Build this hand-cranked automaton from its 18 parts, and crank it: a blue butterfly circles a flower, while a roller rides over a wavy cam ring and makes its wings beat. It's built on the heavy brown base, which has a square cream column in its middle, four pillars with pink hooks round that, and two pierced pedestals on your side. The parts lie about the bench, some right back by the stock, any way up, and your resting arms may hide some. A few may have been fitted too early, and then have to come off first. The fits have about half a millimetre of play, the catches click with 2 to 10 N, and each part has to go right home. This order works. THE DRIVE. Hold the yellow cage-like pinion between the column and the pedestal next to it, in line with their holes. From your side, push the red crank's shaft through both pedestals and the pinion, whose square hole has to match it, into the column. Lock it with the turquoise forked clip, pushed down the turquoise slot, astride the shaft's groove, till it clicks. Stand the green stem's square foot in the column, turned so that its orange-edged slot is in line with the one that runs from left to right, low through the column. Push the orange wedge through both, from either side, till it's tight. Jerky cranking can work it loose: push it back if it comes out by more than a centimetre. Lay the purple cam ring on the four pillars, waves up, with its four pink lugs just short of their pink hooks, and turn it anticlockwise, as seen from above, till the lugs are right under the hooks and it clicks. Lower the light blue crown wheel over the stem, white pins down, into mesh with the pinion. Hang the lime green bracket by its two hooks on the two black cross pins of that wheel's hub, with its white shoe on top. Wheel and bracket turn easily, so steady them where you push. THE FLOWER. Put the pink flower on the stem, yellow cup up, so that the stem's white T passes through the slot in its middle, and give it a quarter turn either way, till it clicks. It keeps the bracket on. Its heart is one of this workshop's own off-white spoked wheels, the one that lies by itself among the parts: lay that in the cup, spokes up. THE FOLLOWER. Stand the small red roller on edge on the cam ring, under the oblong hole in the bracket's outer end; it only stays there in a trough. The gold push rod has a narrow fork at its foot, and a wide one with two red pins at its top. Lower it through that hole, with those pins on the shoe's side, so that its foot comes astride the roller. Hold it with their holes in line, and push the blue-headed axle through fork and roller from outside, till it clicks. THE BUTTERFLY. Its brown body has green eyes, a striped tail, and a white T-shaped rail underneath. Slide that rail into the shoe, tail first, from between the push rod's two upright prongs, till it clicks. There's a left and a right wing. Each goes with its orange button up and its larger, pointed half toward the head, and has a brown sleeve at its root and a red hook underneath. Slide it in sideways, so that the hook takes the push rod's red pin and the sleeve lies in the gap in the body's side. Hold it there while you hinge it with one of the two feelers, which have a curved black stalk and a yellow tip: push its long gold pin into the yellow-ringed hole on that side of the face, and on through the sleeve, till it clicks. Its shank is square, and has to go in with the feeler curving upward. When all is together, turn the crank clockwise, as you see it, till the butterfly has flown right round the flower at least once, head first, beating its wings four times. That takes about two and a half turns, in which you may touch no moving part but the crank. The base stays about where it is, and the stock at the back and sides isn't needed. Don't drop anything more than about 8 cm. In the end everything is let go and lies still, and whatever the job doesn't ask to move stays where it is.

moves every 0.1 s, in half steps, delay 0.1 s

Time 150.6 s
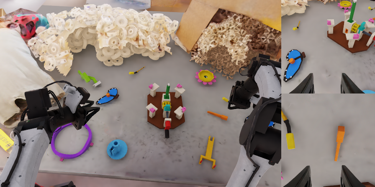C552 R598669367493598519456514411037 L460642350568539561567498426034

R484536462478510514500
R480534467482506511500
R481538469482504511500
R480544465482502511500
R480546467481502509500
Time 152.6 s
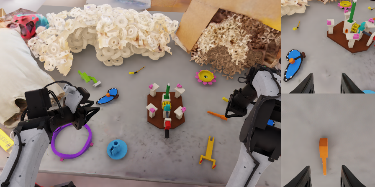C552 R595677362488599510452503412037 L460642350568539561567498426034

R501496504
R500496502
R501496504
R501496504
R500496502
R502496502
R502496502
R502496502
R502496502
R502496502
R502496502
R504510501500502498500
R507522503499502496500
R509534503
R508542499497502494500
R506536497
R504536497
R502534500
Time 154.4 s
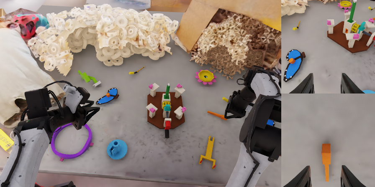C552 R596680363490599511451505413037 L460642350568539561567498426034

R502532498
R499534496
R499538496
R497536494494500499500
R497538494494500499500
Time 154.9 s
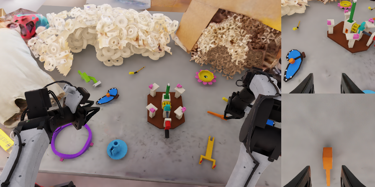C552 R596682363491599512451506413037 L460642350568539561567498426034

R497540494494500501500
R499538494494500501500
R499534494494500501500
R499530492492500501500
R499528492492500501500
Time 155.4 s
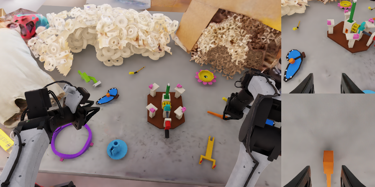C552 R596684363491599512451506413037 L460642350568539561567498426034

R498528490492500501500
R499526492494500501500
R499520494
R499514494
R500506498
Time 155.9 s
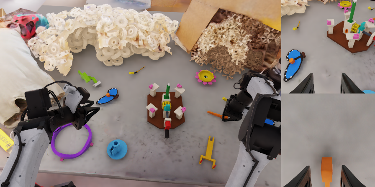C552 R596687363491599510451504413037 L460642350568539561567498426034

hold
hold
hold
R500500498500500500463
R500500498500500500463
R500500500500500500484
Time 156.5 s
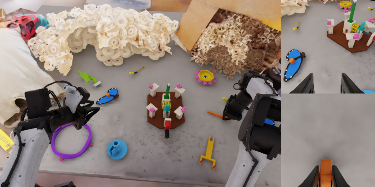C552 R596688363491599510451504413011 L460642350568539561567498426034

R500500500500500500490
R500500500500500500490
R500500500500500500490
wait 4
R500480500
R500462498
R487448508500496502490
R475434518500490502490
R451446535503480504490
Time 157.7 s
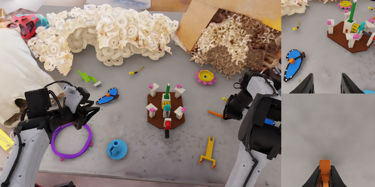C552 R595684364491599509452504412011 L460642350568539561567498426034

R429470538501472508490
R419496536498468512490
R415506535496468515490
R415502535500468514490
R415494535502468514490
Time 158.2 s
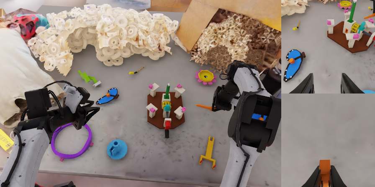C552 R581683372486599506469502405011 L460642350568539561567498426034

R412490531502466514490
R418492530502468514490
R430494520502474512490
R443494512500478512490
R453492508502482510490
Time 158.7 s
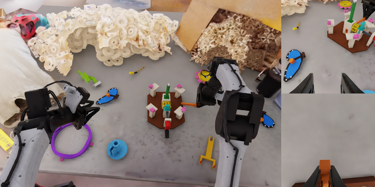C552 R565684378480598503486501401011 L460642350568539561567498426034

R461490511502484510490
R465490508501486508490
R469490509501488508490
R472490505501490508490
R478488504501492508490
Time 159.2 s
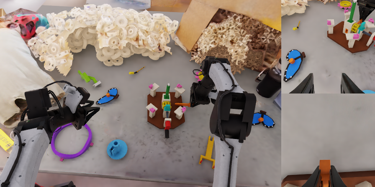C552 R559685379478598502494500400011 L460642350568539561567498426034

R480488503503494506490
R479486506503496506490
R476488504503496506490
R483488505503498506490
R487488504503498506490
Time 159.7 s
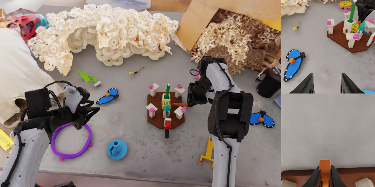C552 R556685379477597501496500400011 L460642350568539561567498426034

R493488505503500506490
R495488505
R495488505
R495488505
R497488505
R499488504
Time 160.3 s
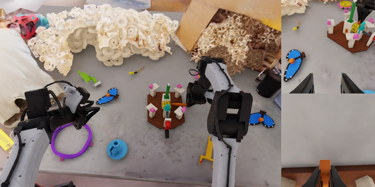C552 R555685380476597501496500400011 L460642350568539561567498426034

R500490502
R502494500
R502498498
hold
hold
